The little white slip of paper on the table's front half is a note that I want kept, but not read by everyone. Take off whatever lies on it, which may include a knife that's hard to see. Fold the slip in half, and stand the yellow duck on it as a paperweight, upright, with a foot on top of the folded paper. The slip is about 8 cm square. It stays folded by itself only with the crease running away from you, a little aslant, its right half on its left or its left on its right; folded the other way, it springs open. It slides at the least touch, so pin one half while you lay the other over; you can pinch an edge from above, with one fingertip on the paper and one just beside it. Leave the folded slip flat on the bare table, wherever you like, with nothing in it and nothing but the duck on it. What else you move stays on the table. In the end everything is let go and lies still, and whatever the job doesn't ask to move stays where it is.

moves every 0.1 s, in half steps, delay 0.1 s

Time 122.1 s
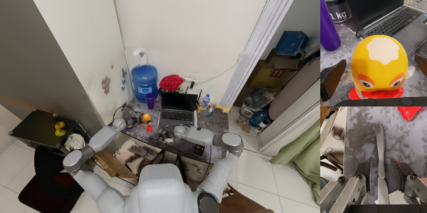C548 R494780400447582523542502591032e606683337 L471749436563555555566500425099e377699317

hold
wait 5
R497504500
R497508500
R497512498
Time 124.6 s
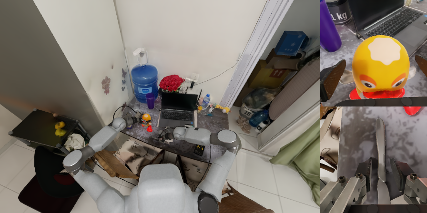C548 R493785400446581524542501591031e601679339 L471749436563555555566500425100e377699317

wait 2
R500502500500500500469
R500500500500500500469
R500500500500500500480
R500500500500500500491
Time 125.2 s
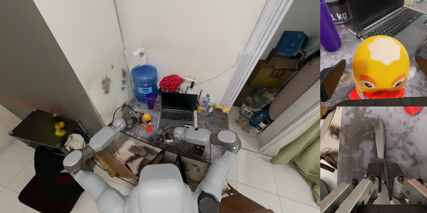C548 R493785400446581524542501591010e601679339 L471749436563555555566500425100e377699317

R500500500500500500491
R500500500500500500491
R503482500 L492492491
R503464500 L482486484
R509462502502504501491 L468472473
R514470501502510501491 L464464465
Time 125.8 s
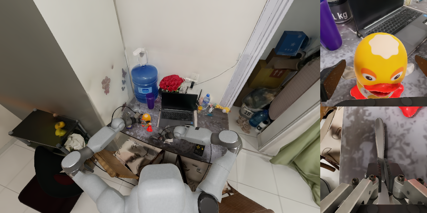C548 R494781400447581524543501591010e603678338 L469748434563555555566499425100e375698314

R542486497500522500491 L468458453
R558492496500532500491e538488463 L478458443
R576498492499540502491e546492455 L500462433
R583498490499542502491 L518466429500500503500
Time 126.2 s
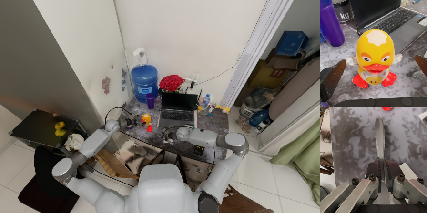C548 R503779401452581534559501581010e609676332 L462741425563555556567500425100e370697305

R590500490499544502491 L537478428
R586500489500544500491 L544484431
R587500490500544500491 L555510434499502502481
R586498489499544502491 L565528436497502500481
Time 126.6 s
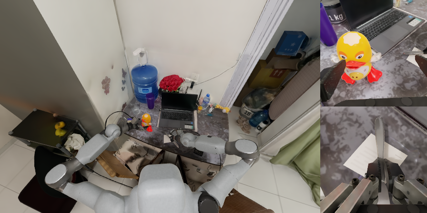C548 R520779401464581547580501560010e618677323 L467738414562556556567501426100e367696298

R589498492499546502491 L576546442497504500470
R586500492500546500491 L576558449497504500480
R583500492500544500491 L576568455496502502475
R580500493500540500491 L574570458496502502484
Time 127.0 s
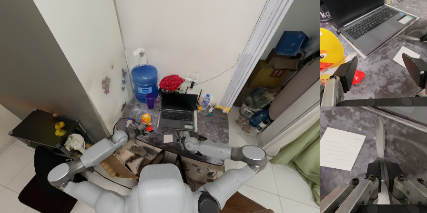C548 R541779400484581557597501526010e625680314 L482746404561556556567501426065e368698301

R561504496500532500491 L576572459496502502474
R541508496499526502491 L572574464496502502481
R524520495499514502491 L572574464497502500472
R511530498 L571572466497502500480
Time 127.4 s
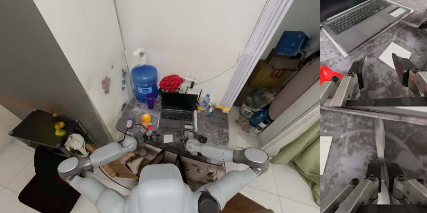C548 R553780400496581559600501505010e627682312 L496759398560557555567501426036e373702311

R507530498 L566572465496502502475
R504524498e502516504 L564570468496502502484
R500512500 L546566475496502502484
R502504501 L528562483497502500492e521544518
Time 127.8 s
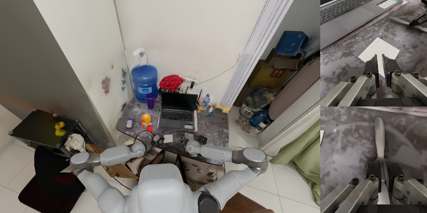C548 R554784399497581558600501504010e627684313 L508770393560558555567501425008e379708320

R502500501502500501520 L508550496e509538504
R502500501500500500520 L502538497
R500500500500500500516 L500516500
R498500499500500500505 L498508499
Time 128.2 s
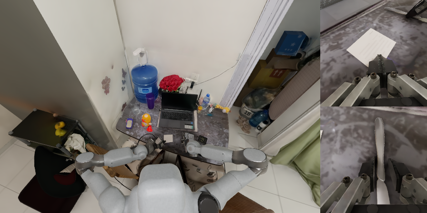C548 R554785400496581559600502504026e627685312 L511780392561559554566500425000e382714322

L498504499
L498504499
L498504499
L498504499
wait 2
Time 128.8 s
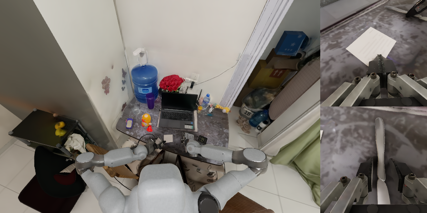C548 R554785400496581559600502504028e627685313 L511781391561559553566500425000e382715322

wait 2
R496482502
R493462502
R467460508496502499500
R444470511490506500500
R412478517486506502493
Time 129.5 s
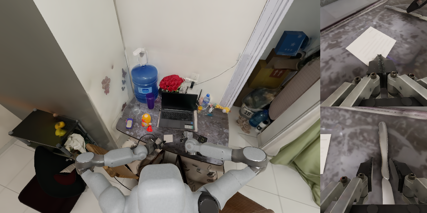C548 R552781399498583556600501502028e626683314 L511781391561559553566500425000e382715322

R399486522483510502493
R406492522484508501491
R423494522487506500495
R456510515493504500500e467530540
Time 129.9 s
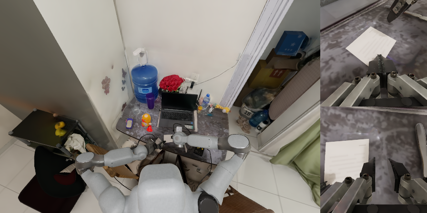C548 R533778401500589546600502497021e610676331 L511781391561559553566500425000e382715322

R477522510e489546524
R492522501
R497506500
R498496503
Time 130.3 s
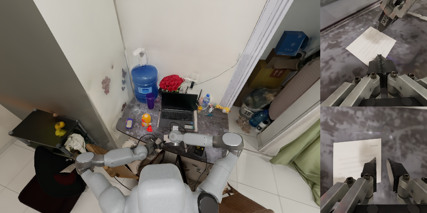C548 R527781403501590543600501495019e606682337 L511781391561559553566500425000e382715322

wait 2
R499504502499502502500
R499508502
R498512499
R498508499e506528502
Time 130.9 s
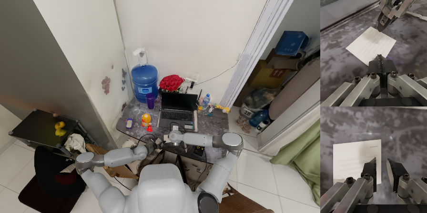C548 R527782403501590543600502494019e606683337 L511781391561559553566500425000e382715322

R498510499e509532502
R498512499
R500510500
R502508501
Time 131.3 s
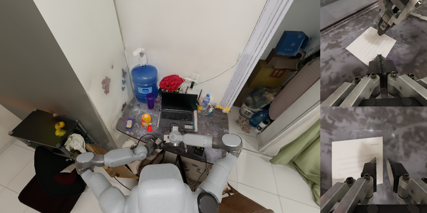C548 R527784403501591542600502494019e606686337 L511781391561559553566500425000e382715322

R502510501e504522501
R502510501e506526499
R501510498
R500500500
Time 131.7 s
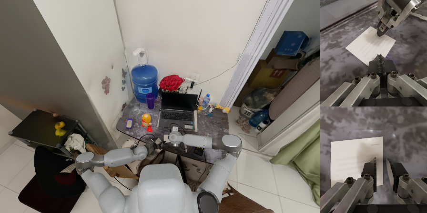C548 R527785403501590543600502494019e607689338 L511781391561559553566500425000e382715322

R500500500
hold
hold
R501502498500500500482
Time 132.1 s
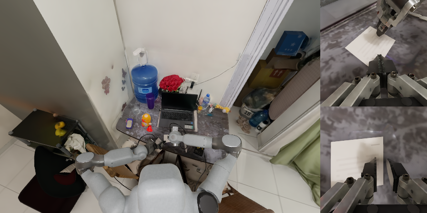C548 R527785403501590543600502494019e607690338 L511781391561559553566500425000e382715322

R501502498500500500482
R500502500500500500490
R500502500500500500493
R500500500500500500493
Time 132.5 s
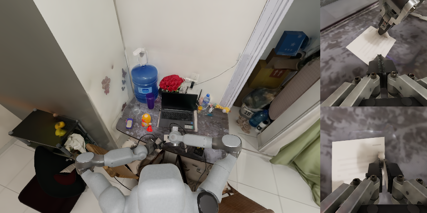C548 R527785403501590543600502494009e607690338 L511781391561559553566500425000e382715322

R500500500500500500493
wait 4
L503504502
L506510505
L508512503
L506512502
L505514504
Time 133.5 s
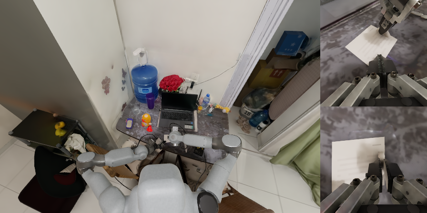C548 R527785403501590543600502494009e607690338 L512782392561559553566500425000e383715323

L504512501
L503512500
L503510500
L501514498
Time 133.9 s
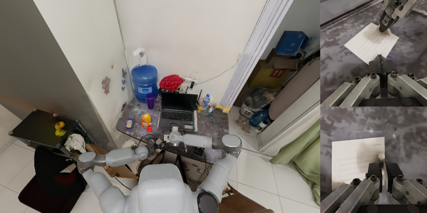C548 R527785403501590543600502494009e607690338 L512784393561559554566500425000e384716323

L502514497
L502518497
L500500500500500500500
L500500500
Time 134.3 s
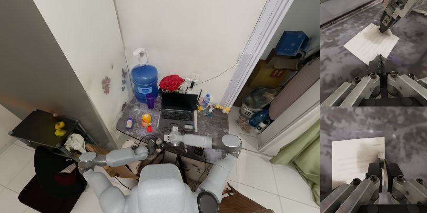C548 R527785403501590543600502494009e607690338 L513785393561557554566500425000e384717324

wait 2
R498492499
R498484499 L500504500
R492474501 L501504498
R488466503 L500504500
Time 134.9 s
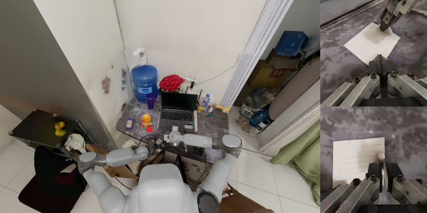C548 R527784403501590543600502494009e607689338 L513785393561558554566500425000e384717324

R476466505
R472468507e486502512 L498504499
R464476508e480508517
R461484508
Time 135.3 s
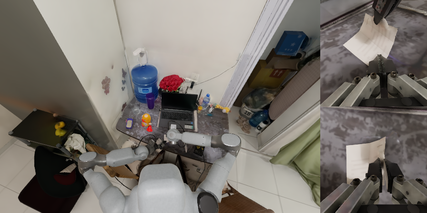C548 R523778404501590543600502494009e605687339 L513785394561558554566500425000e384717324

R461492508
R464500508
R467508508
R470512507
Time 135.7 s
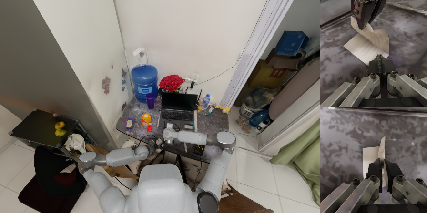C548 R515777405501590543600502494009e598688343 L513785394561558554566500425000e384717324

R475516506
R481518506
R486516505e491522508
R491516506e494522505 L500504497
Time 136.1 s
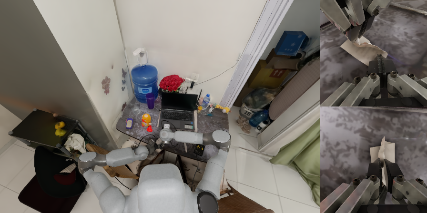C548 R510780406501590543600502494009e594690346 L513785394561558554566500425000e384717324

R493510502 L500504497
R494504501 L500504497
R496502499502500501514 L500504497
R497502500502500501513 L500504497
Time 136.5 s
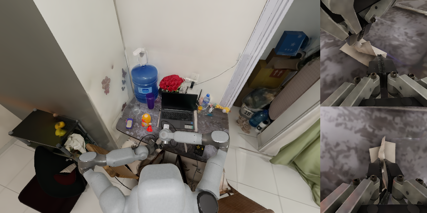C548 R510781406501590543600502494009e593692347 L513785394561558554566500425000e384717324

R498502499500498500510 L500504497
L500504497
L500504497
L500504497
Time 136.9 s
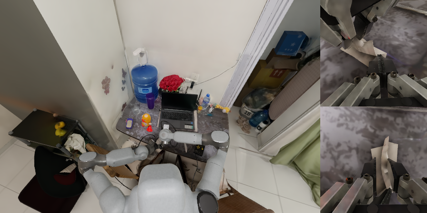C548 R509781407501590543600502494019e593692347 L513785394561558554566500425000e384717324

L500504497
R496496499 L500504497
R492490501 L500504497
R489474502 L498498496
R488460503 L496490495
R492446504 L485484484
R499436504 L475476474
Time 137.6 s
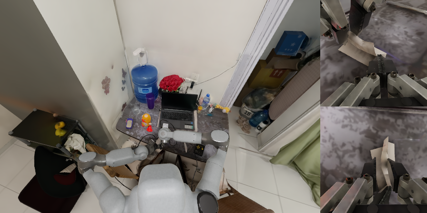C548 R508777406501591542600502494019e593690347 L511785393561559554566500425000e383716323

R501456506 L470470467
R501480506 L469466464
R500494503 L484474478
R500494503 L499484492e492504487
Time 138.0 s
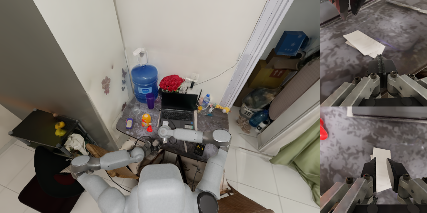C548 R508771406501590543600502494019e593688346 L505781388560559554567500425000e377714316

R500494503 L506490499e499508494
R500494503 L506490499
R499496502 L504490501
L503490500
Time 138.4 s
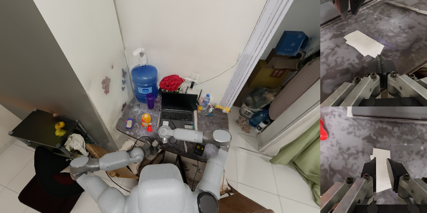C548 R508771406501590543600502494019e593687346 L505781387560559554566500425000e377714315

L502492501
L502494501
hold
hold
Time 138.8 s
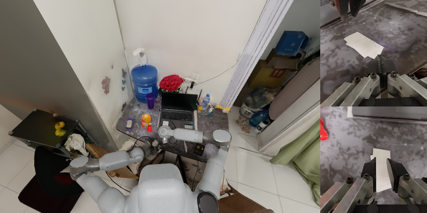C548 R508771406501590543600502494019e593687346 L505780387561558554566500425000e376714315

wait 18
R518494493 L486490505
R535490486 L473478512
R560484480 L450460527503498500500
R570482473 L435448534
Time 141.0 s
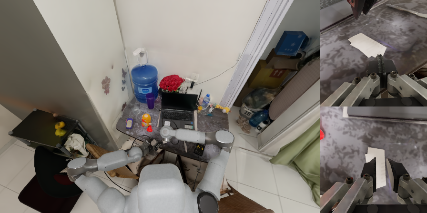C548 R513769405501590543600502494019e598687343 L502777388561558554566500425000e374712311

R577480470 L416438542
R577482468 L411432548501498498500e468478436
R577482468 L407428558e473484442
R575482466 L406428562
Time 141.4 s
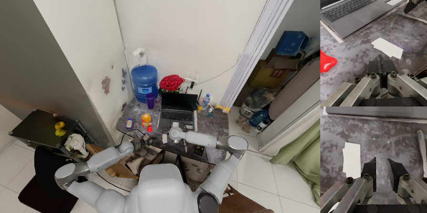C548 R528765399501590543600502494019e612686333 L487765394563557553565499424000e368706301

R574482468 L411428568504496498500
R573482470 L414428575506496499500
R556486475e540490443 L420436583503496500540
R540490480e526488455 L424436591503496500540
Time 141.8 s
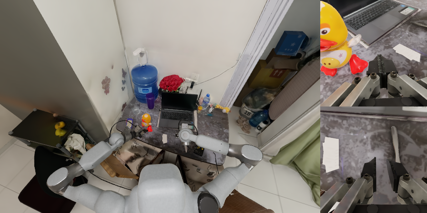C548 R542761394501590544600502494019e623686320 L471751406563556554565499424004e366703296

R521496488 L441446588503498500540
R506500495 L455454584503498500540
R500502497 L472470564500498500540
L478478549500496500540
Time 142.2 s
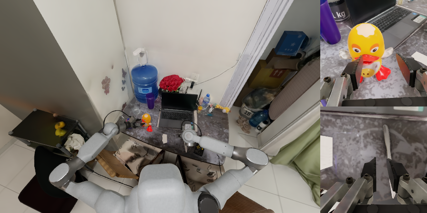C548 R546760392501590544600502494019e626685315 L462742420563555554565500424051e367701300

L488490526500498500533
R500504497 L494496511500498500520
L498500503500500500509
hold
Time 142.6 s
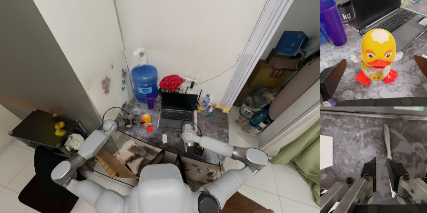C548 R546760392501590543600502495019e626685315 L459740426563555555566500425099e369700304

hold
hold
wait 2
L510508510
L520518517
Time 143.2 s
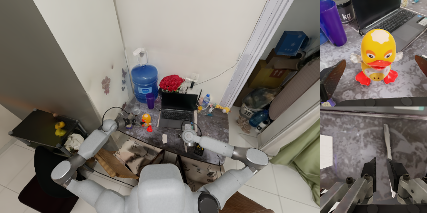C548 R546760392501590543600502495019e626685315 L459740426563555555566500425100e369700304

L535532526
L540542533
L540540530
L532536527
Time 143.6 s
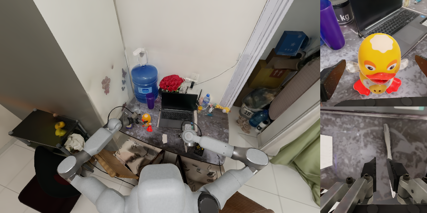C548 R546760392501590543600502495019e626685315 L466745432563554555566501425100e373702311

L522528521
L516522515
L507514508500498500460e507492510
L502508501500498500460e502490504
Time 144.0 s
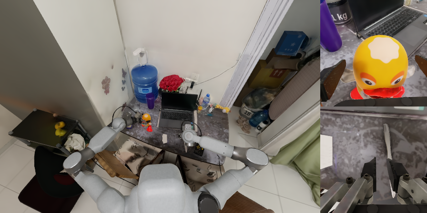C548 R546760392501590543600502495019e626685315 L471748436563555555566500425100e376703316

L500504497499500502460
L501502498499502502460
L501502498500502500460
L501500498500500500460
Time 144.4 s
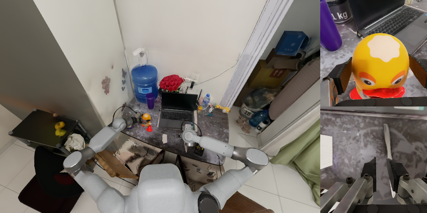C548 R546760392501590543600502495019e626685315 L471750436562555556566500425077e376702317

hold
hold
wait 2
L501484498
L502466497
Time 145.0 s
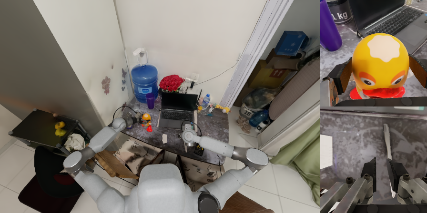C548 R546760392501590543600502495019e626685315 L471750436562555556566501425077e376702317

L518460486
L534462475
L556478455
L569486442
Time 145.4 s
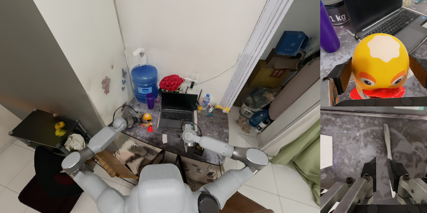C548 R546760392501590543600502495019e626685315 L474745432562556556567500426077e376700316

L581490436
L585494436
L590494440
L594494441
